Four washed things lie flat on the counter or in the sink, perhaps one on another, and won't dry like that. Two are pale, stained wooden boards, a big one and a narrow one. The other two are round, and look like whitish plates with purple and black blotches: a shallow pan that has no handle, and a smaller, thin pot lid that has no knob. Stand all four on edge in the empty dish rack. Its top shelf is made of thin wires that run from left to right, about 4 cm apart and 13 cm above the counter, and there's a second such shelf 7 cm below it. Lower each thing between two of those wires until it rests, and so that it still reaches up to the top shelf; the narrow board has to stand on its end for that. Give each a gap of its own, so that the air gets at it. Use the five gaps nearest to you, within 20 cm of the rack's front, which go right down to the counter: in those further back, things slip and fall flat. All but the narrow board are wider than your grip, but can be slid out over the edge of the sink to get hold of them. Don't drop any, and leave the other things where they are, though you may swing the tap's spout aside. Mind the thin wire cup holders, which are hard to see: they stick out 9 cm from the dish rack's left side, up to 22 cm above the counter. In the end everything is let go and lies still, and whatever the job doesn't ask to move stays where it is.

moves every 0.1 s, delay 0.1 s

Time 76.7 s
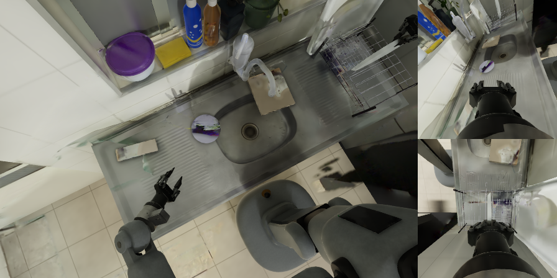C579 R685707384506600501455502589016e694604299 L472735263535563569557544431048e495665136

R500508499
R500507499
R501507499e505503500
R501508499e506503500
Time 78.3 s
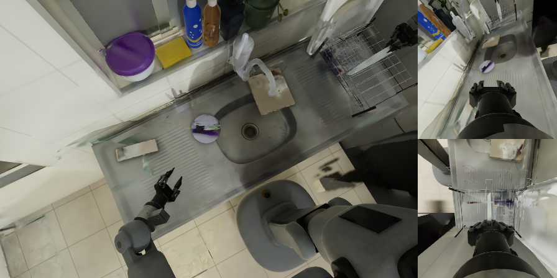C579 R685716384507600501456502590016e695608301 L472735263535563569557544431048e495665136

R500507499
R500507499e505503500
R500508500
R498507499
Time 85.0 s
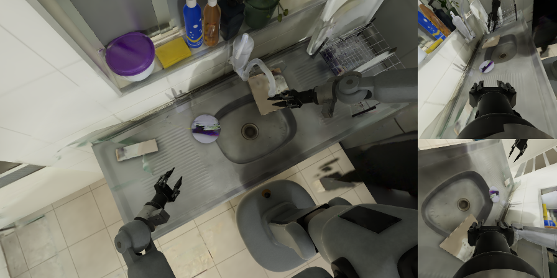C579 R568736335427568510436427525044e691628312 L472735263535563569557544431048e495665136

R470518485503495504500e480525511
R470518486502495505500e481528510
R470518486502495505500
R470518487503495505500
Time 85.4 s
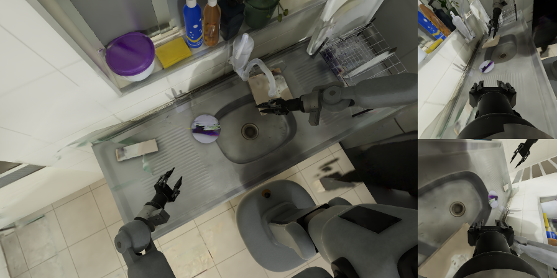C579 R555744329421561507440422518044e682638317 L472735263535563569557544431048e495665136

R470517486503495505500
R471519487502495504500
R470518487503495505500e478529504
R470518487503496505500e479531502
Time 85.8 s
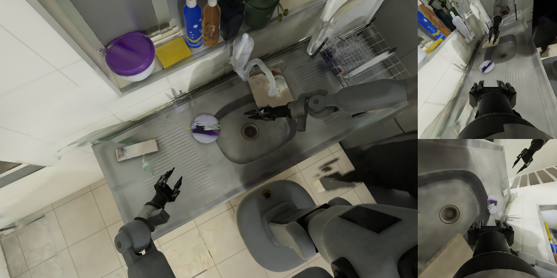C579 R543751323417555504445417510044e671646319 L472735263535563569557544431048e495665136

R471519486502496505505
R469517486503495505505
R481511493502497503500
R484510494501498502500
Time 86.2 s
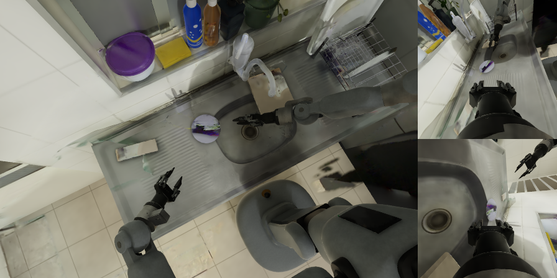C579 R532757318413549501451413504048e663657319 L472735263535563569557544431048e495665136

R482509495502498503500
R480510490502497503500
R489507494e494514498
R490505499e497513498
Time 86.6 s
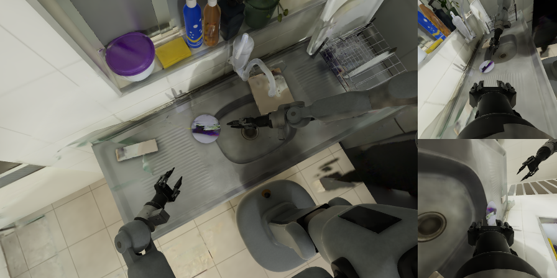C579 R526761315411546499454411501049e657662319 L472735263535563569557544431048e495665136

R490505501
R490505500
R491504498500499501500
R492503498
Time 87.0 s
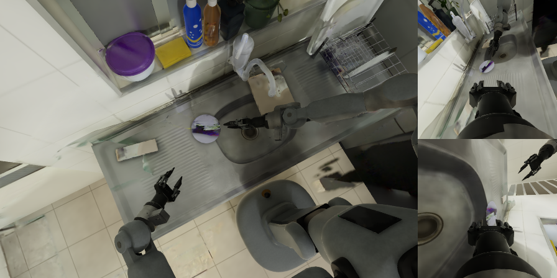C579 R522763315411546499454411500049e655666318 L472735263535563569557544431048e495665136

R492503499
R491503499
R492503499e498510498
R495502499e502509499
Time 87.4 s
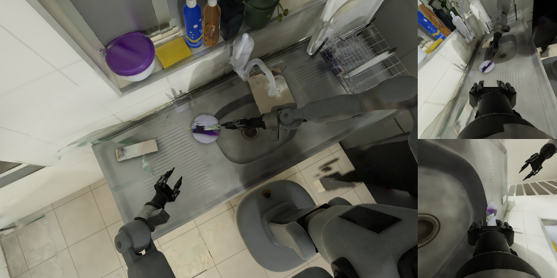C579 R520764315411545499455411500049e653668317 L472735263535563569557544431048e495665136

R498500499
hold
hold
hold
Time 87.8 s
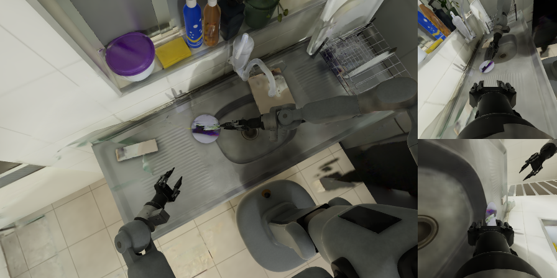C579 R519764314411545498455411500049e653670317 L472735263535563569557544431048e495665136

hold
R491504502
R483508502501499500500
R480508499
R482507499
R483508499e492518494
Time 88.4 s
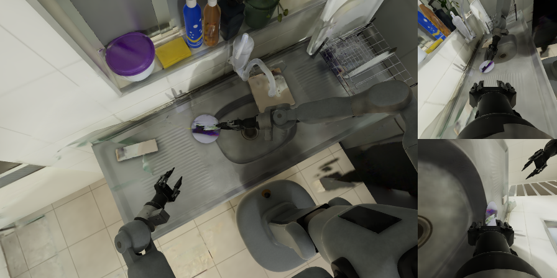C579 R513767315411545498455411499049e648673316 L472735263535563569557544431048e495665136

R483508499e493520493
R490504499499501500460
R495500500500500500460
R498499500500500500461
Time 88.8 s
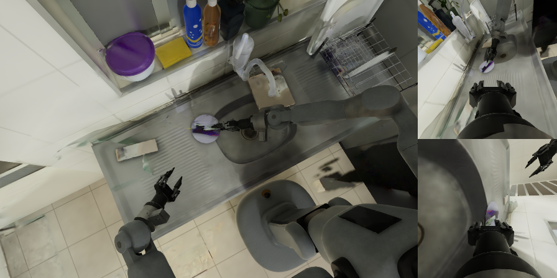C579 R508769315411545498455411499030e646678314 L472735263535563569557544431048e495665136

R499501500500500500479
R502504499500500499481
R502504499500500499481
R502504499500500499481
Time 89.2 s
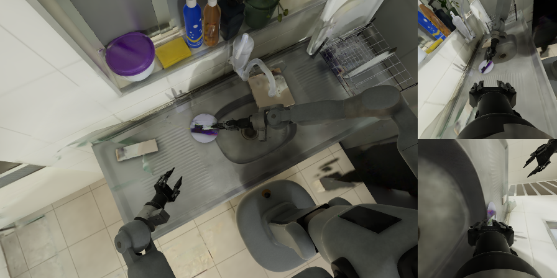C579 R507768315410544498456410499020e646677314 L472735263535563569557544431048e495665136

R501488499
R501472499
R500452499
R499441500500500501486e523476510
R499460500500500501492e518489506
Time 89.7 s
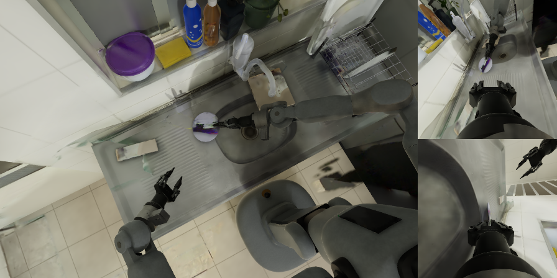C579 R509757315412547498453412499009e649671316 L472735263535563569557544431048e495665136

R496478499499500503492
R497493498500499502492
R498494500
R498493501
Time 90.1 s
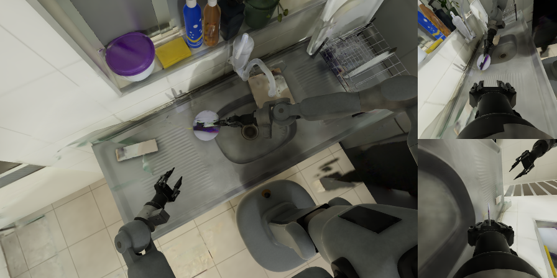C579 R509751314412547498453412499009e653669317 L472735263535563569557544431048e495665136

R497493501
R498495501
R498496500
R499498500
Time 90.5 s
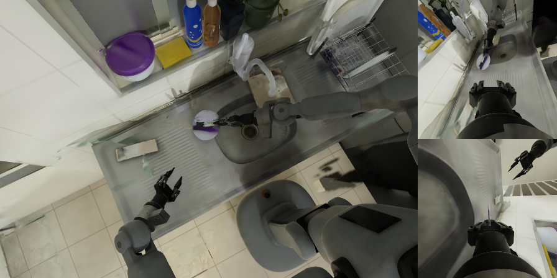C579 R508750315411546498454411499009e653669317 L472735263535563569557544431048e495665136

hold
hold
hold
R520487502499500498492
R540474504498499496492
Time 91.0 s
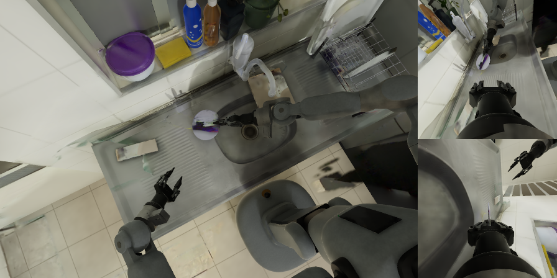C579 R509749315411546498454411499009e655667317 L472735263535563569557544431048e495665136

R550466507498499496492
R550467505497499496492
R550469502497498495492e554479498
R550468504498498495492e554482494
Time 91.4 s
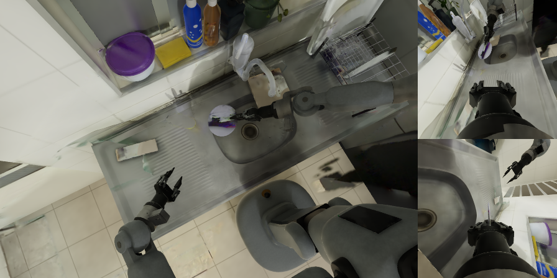C579 R528737317414551494449414502008e673656319 L472735263535563569557544431048e495665136

R549465505498499496492
R548465504497500496492
R549466505498500496492
R549467505498501496492
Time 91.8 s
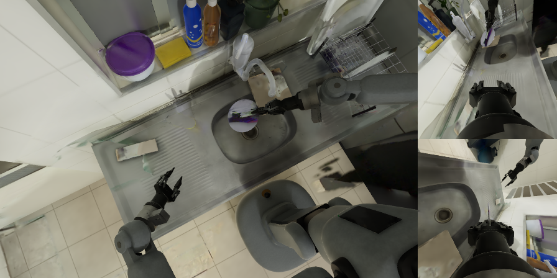C579 R548724319418557491443418504008e693648315 L472735263535563569557544431048e495665136

R549468506498502496492e550493477
R549468506499502496492e548498474
R548466507499504497492
R548465507499505497492
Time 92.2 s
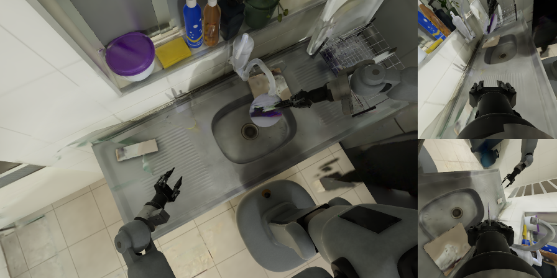C579 R569711322422562492438422507008e712645305 L472735263535563569557544431048e495665136

R548467506500506496492
R548467508500507496492
R548466507500507497492
R548466509501508497492e532513467
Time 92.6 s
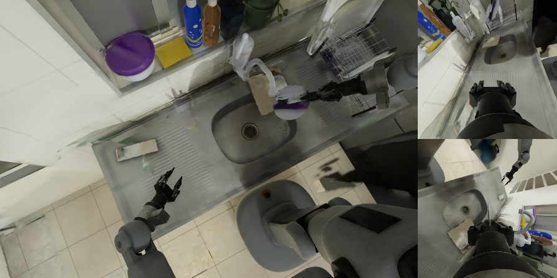C579 R589699325425567498434426514008e728644293 L472735263535563569557544431048e495665136

R548466509501510496492e528515468
R547465509501511496492
R547466509501511497492
R547466509502512497492
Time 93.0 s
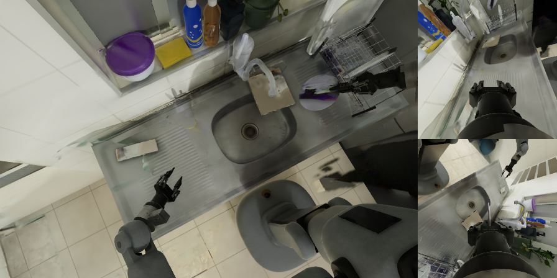C579 R608686328430571509432431522008e739648280 L472735263535563569557544431048e495665136

R548467510502512496492
R547466509502512496492
R546467510502512497492
R544468510502511497492
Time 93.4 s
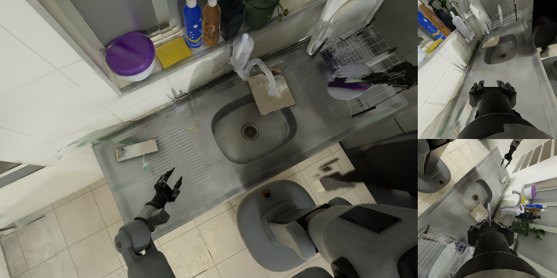C579 R628673332438575522432434532008e744653272 L472735263535563569557544431048e495665136

R538475509501510497492
R533479508500508498492
R532484507499508497492
R533486508499509497492
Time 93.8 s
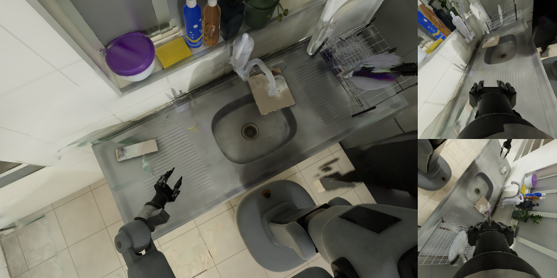C579 R643664335445578530433437540008e746655268 L472735263535563569557544431048e495665136

R533490509501509499492
R523496505497506496492
R524498505495506494492
R531501507493508492492e506450477
